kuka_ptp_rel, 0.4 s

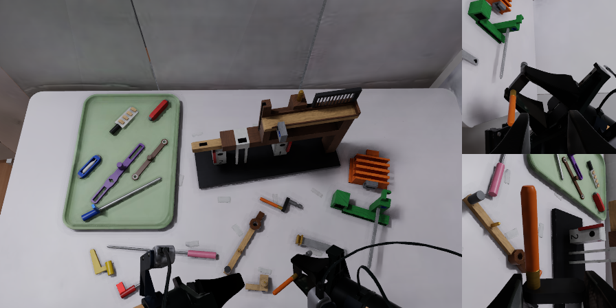R joints 69 44 -14 -64 20 8, 145 -108 196, 53 65 -55, 66 10 75, 37. L joints -77 57 -25 -60 -15 -24, 120 11 274, 41 -85 -33, -3 -37 93, 24. Camera 67 12 864, 41 -1 -91, -1 -100 0

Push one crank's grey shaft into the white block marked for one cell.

R: PTP_REL {A1 4.87, A2 -8.04, A3 3.96, A4 -9.31, A5 -0.83, A6 -4.75}
R: GRIP(0.0)
L: PTP_REL {A1 -16.69, A2 15.51, A3 -1.32, A4 0.57, A5 -17.88, A6 -8.90}
L: GRIP(23.2)
